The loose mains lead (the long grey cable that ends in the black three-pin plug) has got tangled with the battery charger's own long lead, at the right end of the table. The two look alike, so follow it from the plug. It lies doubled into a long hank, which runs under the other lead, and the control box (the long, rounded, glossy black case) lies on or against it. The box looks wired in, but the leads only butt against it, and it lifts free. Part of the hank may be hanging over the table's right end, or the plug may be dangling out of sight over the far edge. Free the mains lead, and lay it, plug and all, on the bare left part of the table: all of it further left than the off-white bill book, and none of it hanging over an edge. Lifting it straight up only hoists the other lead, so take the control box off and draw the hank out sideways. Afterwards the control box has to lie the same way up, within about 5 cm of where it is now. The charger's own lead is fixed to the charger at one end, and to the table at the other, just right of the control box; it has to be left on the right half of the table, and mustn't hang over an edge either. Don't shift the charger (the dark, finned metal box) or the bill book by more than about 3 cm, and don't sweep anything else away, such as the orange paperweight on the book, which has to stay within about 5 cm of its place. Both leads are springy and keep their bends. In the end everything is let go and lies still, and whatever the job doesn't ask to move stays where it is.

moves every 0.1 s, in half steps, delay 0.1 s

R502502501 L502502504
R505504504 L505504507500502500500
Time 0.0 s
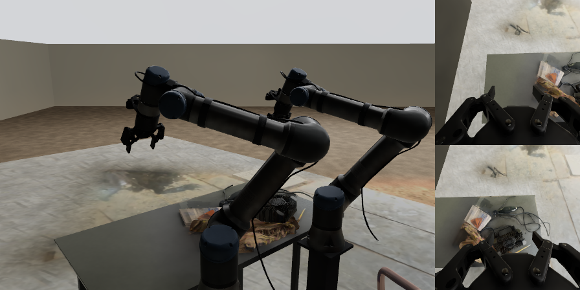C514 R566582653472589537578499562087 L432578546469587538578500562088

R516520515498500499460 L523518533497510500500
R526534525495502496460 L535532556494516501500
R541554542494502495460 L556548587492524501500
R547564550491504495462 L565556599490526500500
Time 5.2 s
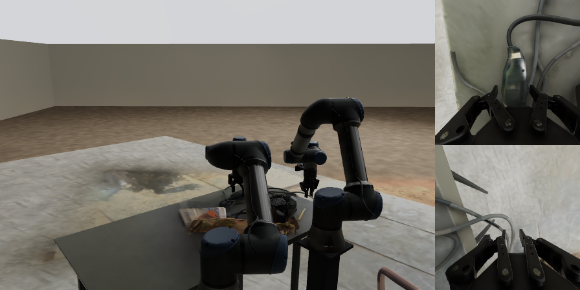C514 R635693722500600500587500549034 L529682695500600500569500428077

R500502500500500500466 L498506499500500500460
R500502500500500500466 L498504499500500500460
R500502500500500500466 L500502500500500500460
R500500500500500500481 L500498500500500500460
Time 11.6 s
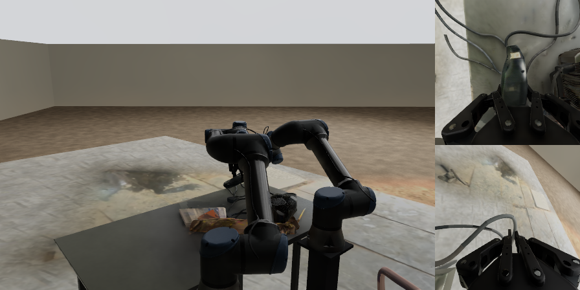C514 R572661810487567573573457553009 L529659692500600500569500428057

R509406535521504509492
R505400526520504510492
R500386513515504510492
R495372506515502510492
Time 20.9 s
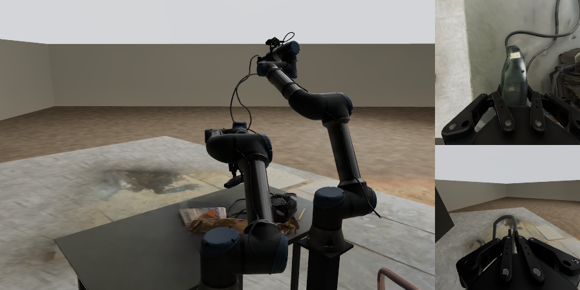C514 R561500776452524585587499549008 L529660692500600500569500428057

L494570508
L494592508
L494588508
L496572505
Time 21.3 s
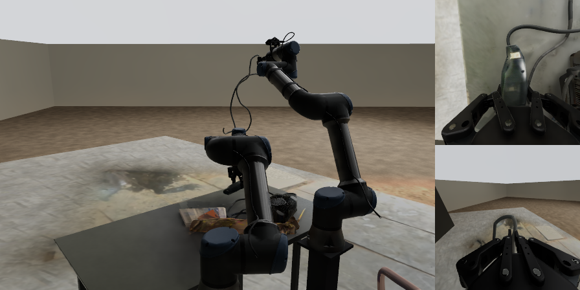C514 R561500776452524585587499549008 L528671694500600500569500428057

L499558502
L501544498
L501540498
L501528498
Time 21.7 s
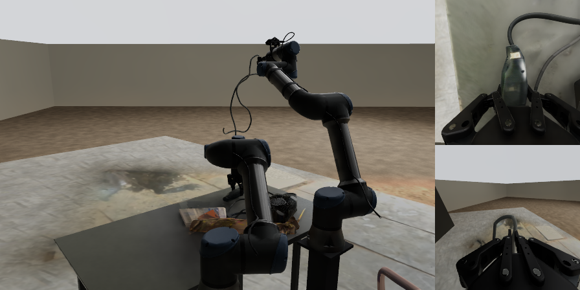C514 R561500776452524585587499549008 L528680694500600500569500428057

L501518498
L501510498500500500517
L501508498500500500517
L501506498500500500517
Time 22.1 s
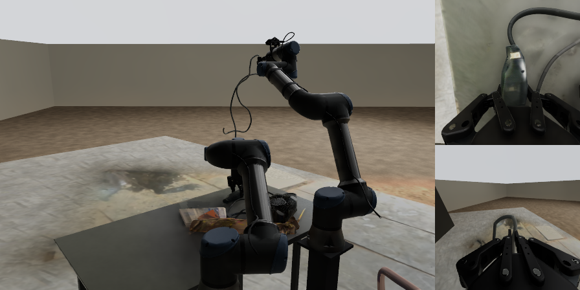C514 R561500776452524585587499549008 L528683694500600500569500428059

L500504500500500500513
hold
hold
hold
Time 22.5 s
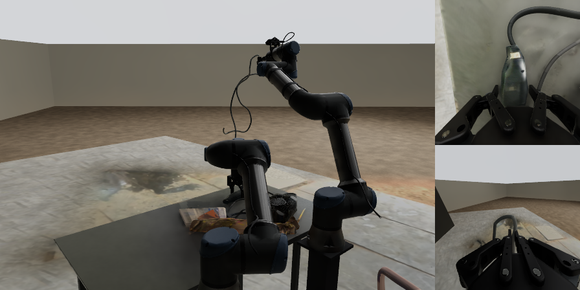C514 R561500776452524585587499549008 L528683694500600500569500428074

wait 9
L500498497
L498494499
L497472498
L496448499
L489416494
L485398490
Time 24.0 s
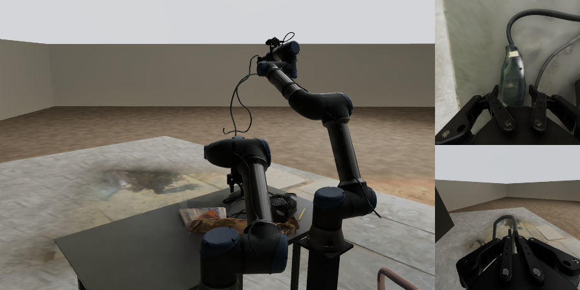C514 R561500776452524585587499549008 L527679693500600499569499428074

L468388470503498500514
L453392453504496498514
R495500496 L431398426505496497514
R491500493498498499492 L420404414507496495500
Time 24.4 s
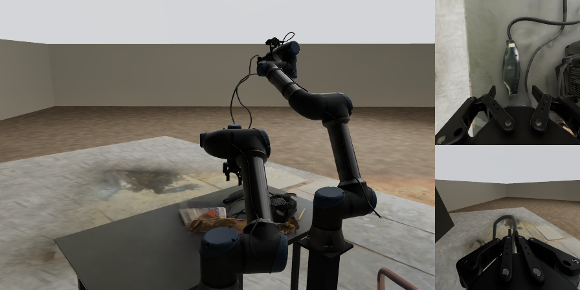C514 R561500776452524584587499549008 L521661686501600501570500429086

R479500481500496497492 L411406403507496495500
R471500472501494496492 L410408401507494495500
R455500454503492492492 L411408400505494497500
R443500443504490488492 L411408400508494496500
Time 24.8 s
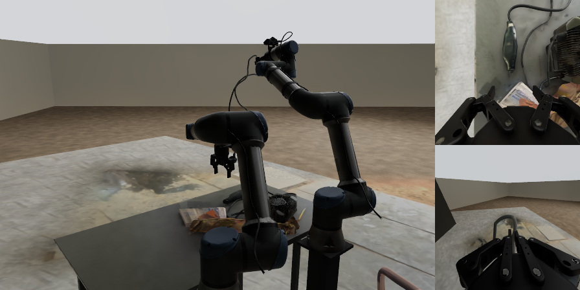C514 R557501772450525583586498552008 L505645669504600504572500431088

R425502427504486485492 L409408399508494496500
R414500418505484484492 L409410399508494496500
R405502408504482482492 L409412399505494497500
R401502402505482481492 L410414397507496495500
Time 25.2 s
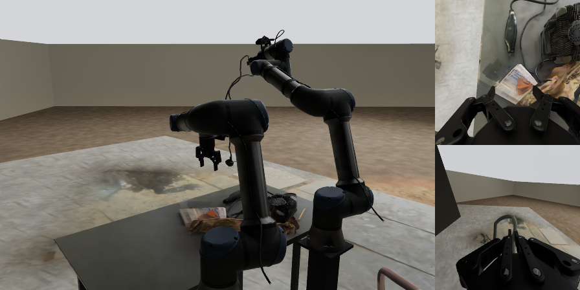C514 R543501758446528579580488559008 L488629650506599508575501434088

R398504400505482481492 L410426391507496495500
R398504400505482481492 L410440384507494495500
R397504402505482481492 L408456377505494497500
R398502400505482481492 L409466373505494494500
